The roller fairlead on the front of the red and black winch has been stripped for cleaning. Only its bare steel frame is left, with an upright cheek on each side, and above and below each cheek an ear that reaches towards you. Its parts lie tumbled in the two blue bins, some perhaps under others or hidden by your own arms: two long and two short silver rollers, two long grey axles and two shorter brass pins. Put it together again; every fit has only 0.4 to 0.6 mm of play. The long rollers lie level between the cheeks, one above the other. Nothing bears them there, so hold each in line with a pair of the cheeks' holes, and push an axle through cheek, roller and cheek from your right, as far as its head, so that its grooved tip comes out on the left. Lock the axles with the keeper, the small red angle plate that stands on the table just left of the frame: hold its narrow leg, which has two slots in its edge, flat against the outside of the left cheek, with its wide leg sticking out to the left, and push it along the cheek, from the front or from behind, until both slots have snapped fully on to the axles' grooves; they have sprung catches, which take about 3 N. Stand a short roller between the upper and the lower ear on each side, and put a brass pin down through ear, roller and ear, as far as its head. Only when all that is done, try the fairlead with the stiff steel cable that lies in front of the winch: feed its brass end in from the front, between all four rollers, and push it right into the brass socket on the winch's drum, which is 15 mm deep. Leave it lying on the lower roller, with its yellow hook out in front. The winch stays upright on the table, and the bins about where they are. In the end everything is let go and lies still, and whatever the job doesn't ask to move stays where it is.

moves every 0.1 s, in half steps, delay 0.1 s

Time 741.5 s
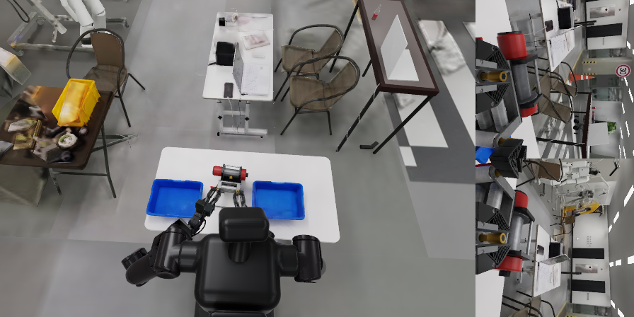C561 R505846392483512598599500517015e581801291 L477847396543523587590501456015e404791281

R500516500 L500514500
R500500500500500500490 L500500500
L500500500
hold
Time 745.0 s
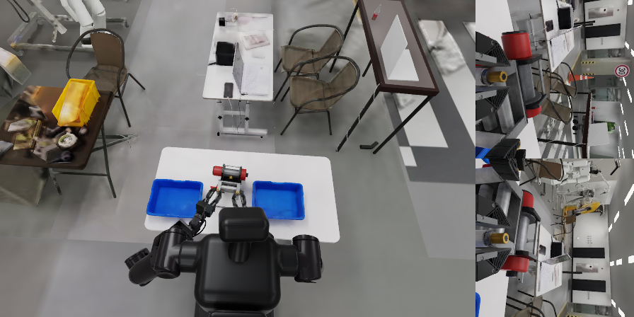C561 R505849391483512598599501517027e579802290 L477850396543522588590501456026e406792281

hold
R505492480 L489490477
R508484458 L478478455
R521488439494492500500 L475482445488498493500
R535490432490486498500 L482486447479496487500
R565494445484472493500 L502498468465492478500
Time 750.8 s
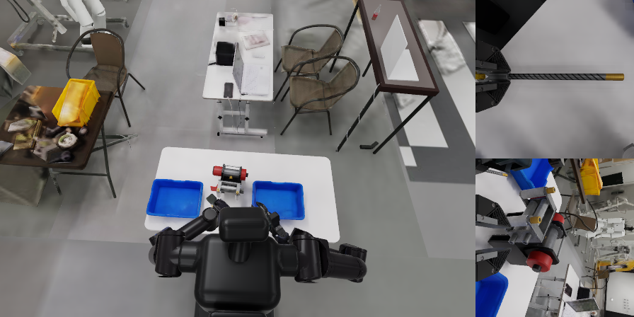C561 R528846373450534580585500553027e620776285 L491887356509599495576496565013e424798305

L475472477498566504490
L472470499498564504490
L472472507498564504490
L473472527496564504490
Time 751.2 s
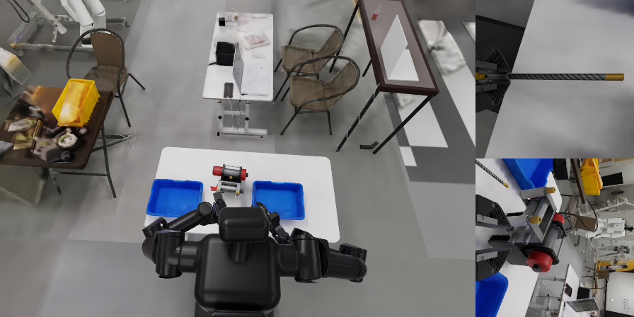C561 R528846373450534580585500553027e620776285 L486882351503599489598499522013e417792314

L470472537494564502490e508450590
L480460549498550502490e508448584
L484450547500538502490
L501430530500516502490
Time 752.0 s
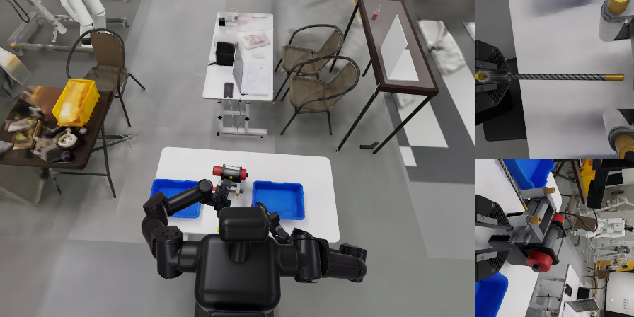C561 R528846373450534580585500553027e620776285 L484864359497598483598499480013e417779334

L498496510
hold
hold
L515496521500492500490
L528494539500484500490
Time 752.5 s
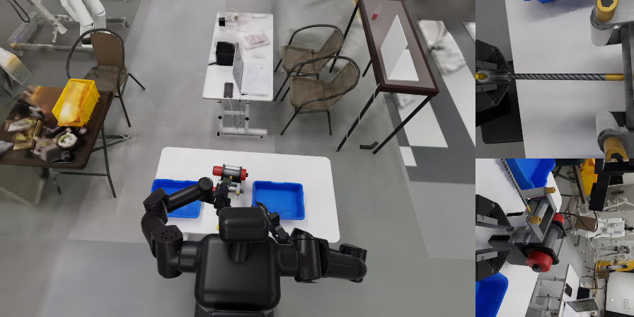C561 R528846373450534580585500553027e620776285 L484863361497598483598500481013e418776337

L523494559500490500490
L513496569e546462552
L509500568e544456552
L499500564
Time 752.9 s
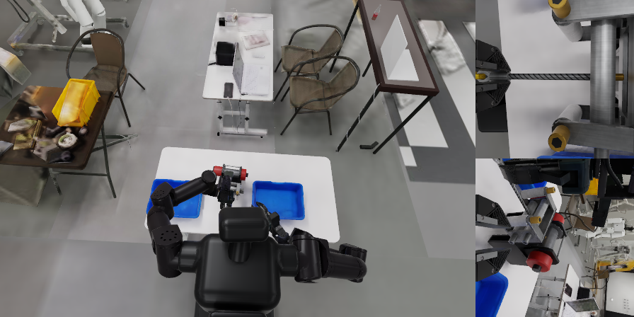C561 R528846373450534580585500553027e620776285 L489863372499598482599499486013e425773343

L500502542
L501502528
L499500514
L500498506e508490508
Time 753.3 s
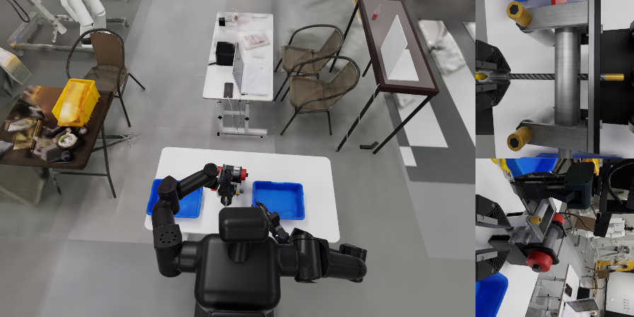C561 R528846373450534580585500553027e620776285 L489864380498598482599500486013e431770348

Le504490506
hold
hold
hold
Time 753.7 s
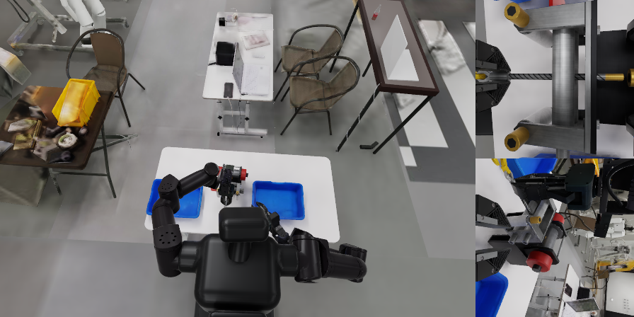C561 R528846373450534580585500553027e620776285 L489863380497598483599500486013e431768349

hold
L502500502498498500490
L502502506
L501502512
L501502512
L501500514
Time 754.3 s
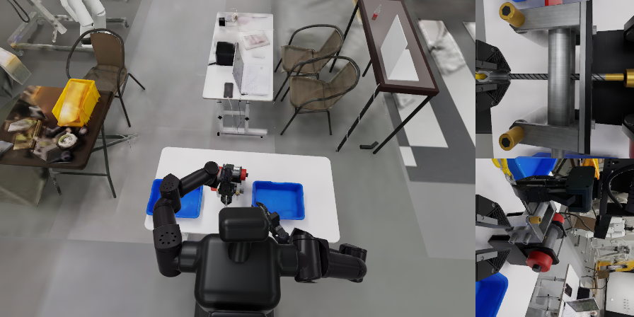C561 R528846373450534580585500553027e620776285 L489864381498598482599500487013e433768349

L501500514e521484513
L501500514e517484513
L499502514
L501504514
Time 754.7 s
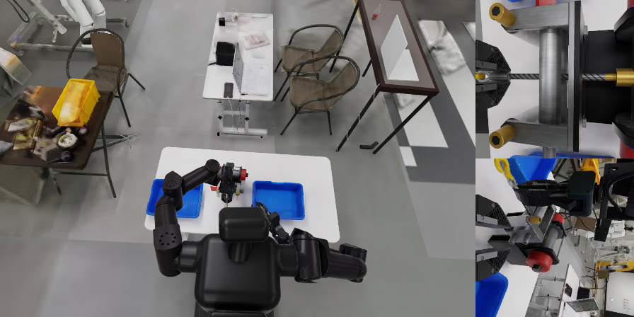C561 R528846373450534580585500553027e620776285 L490864384498598482599500487013e435766351

L501504512502500502490
L500502506
hold
hold
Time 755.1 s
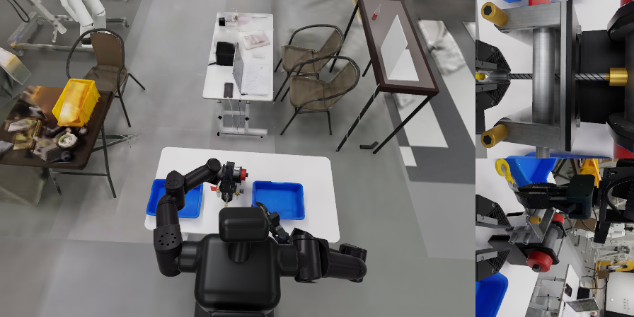C561 R528846373450534580585500553027e620776285 L490864385497598482599500486013e437765352

hold
L500500502500500500515
L500500502500500500515
L500500502500500500513
L500500498500500500506
hold
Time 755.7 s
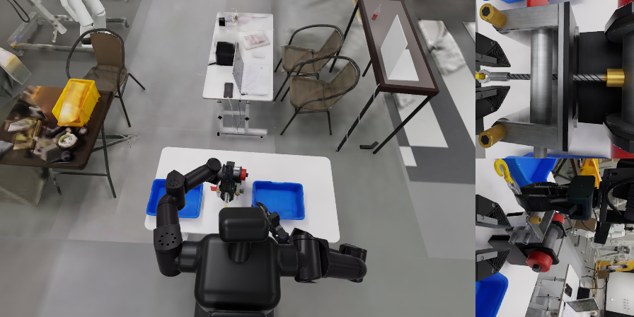C561 R528846373450534580585500553027e620776285 L490864386497598483599501487026e438765352

hold
hold
hold
L498466500
L500432500
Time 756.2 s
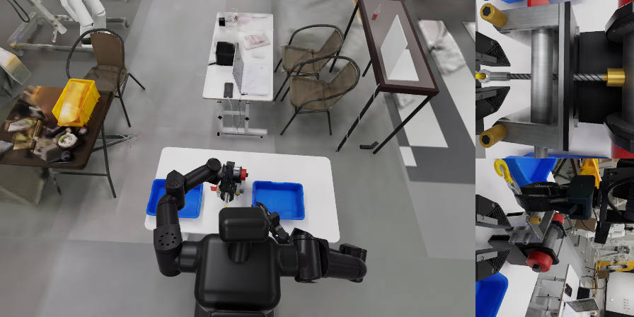C561 R528846373450534580585500553027e620776285 L490863385497598482599501487026e436765352

L502394498
L503374486
L502420492
L504474500e488476507
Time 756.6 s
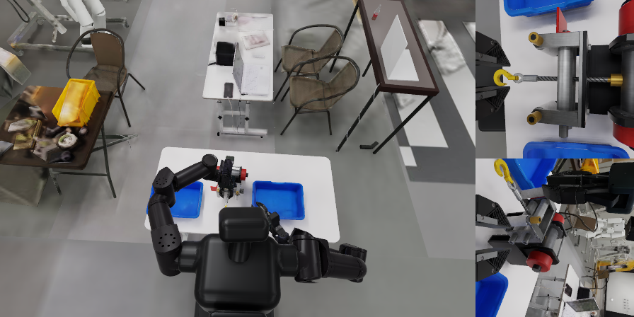C561 R528846373450534580585500553027e620776285 L489844383497598482599501487026e427760352

Le498486506
L498498504
hold
hold
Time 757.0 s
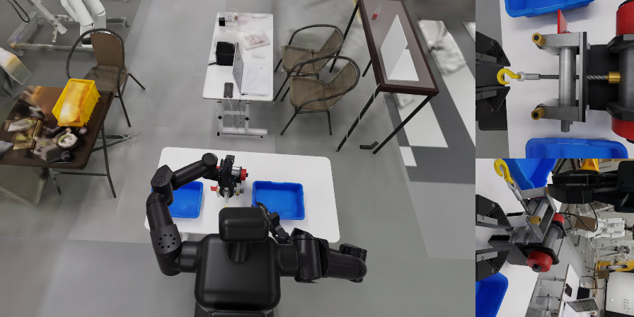C561 R528846373450534580585500553027e620776285 L490842383497598483599500487026e426757353

hold
hold
hold
hold
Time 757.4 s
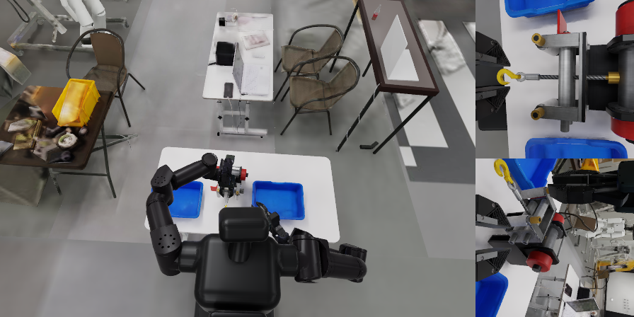C561 R528846373450534580585500553027e620776285 L489842383497598483599501487026e426757353

hold
hold
hold
hold
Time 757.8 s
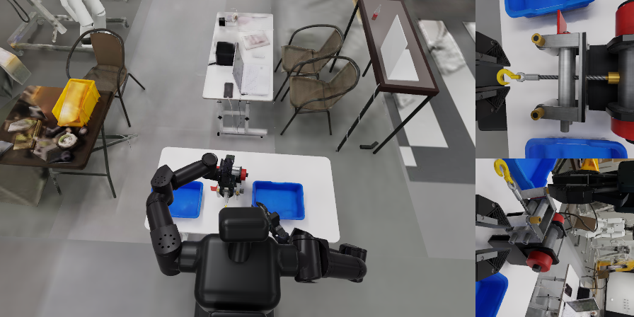C561 R528846373450534580585500553027e620776285 L489842383497598483599501487026e426757353

hold
hold
hold
hold
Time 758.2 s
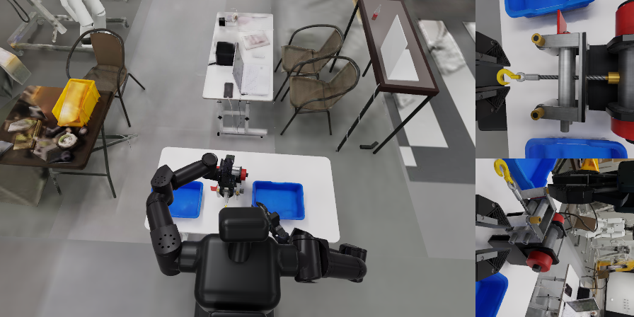C561 R528846373450534580585500553027e620776285 L489842383497598483599501487026e426757353

done
